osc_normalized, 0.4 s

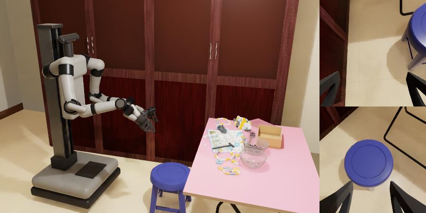R 642 -90 45, 51 48 -71, 68 -73 0, 49. L 518 279 -88, 73 14 -67, 1 -98 -20, 89. Base. Camera 1273 -1690 820, -32 88 -34, 94 34 0

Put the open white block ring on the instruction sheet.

[0.000, 0.000, 0.000, 0.000, 0.000, 0.000, -0.06, 0.000, 0.000, 0.000, 0.000, 0.000, 0.000, -0.98, 0.118, 0.031, 0.000]
